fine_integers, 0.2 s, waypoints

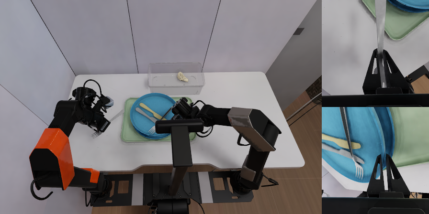R 239 -24 65, 30 37 -88, -56 -68 -48, 8. L 226 282 138, 29 -23 -93, -64 -77 -1, 8. Camera -156 49 843, 55 -1 -84, -2 -100 -1
23879,-2426,6491,-25063,9020,-2226,752,22552,28233,13783,27888,-10199,5471,763

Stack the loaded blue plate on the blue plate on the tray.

23904,-2564,5390,-25188,9027,-2140,0,22555,28230,13787,27894,-10202,5465,0
